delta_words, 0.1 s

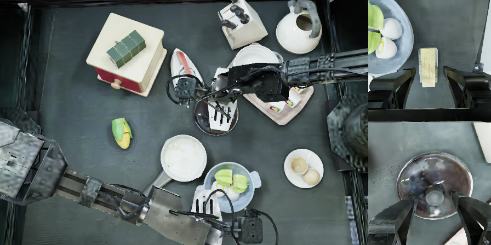R 88 792 234, -11 99 2, 15 0 99, 48. L 54 770 -46, 17 99 0, 1 -1 -100, 46. Camera 819, 1 97 25, 100 -1 0

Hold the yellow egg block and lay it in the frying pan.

R right 0 tipaway 0 open 1 L left 2 down 13 away 2 tipaway 1 tipleft 2 close 1
